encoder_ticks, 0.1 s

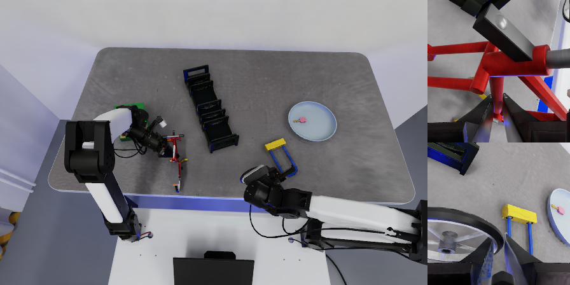R joints 72 61 34 -38 50 20, 198 -143 122, 81 1 -59, 37 -78 50, 8. L joints 1 108 64 -62 49 57, 267 174 62, -19 -75 -63, -68 -36 64, 9. Camera -87 15 852, 46 2 -89, 3 -100 -1
2872,2742,2436,1618,2622,2270,8,2061,3276,2777,1342,2602,2701,9

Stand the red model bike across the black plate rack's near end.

2872,2742,2436,1618,2622,2270,0,2060,3275,2777,1344,2601,2699,0
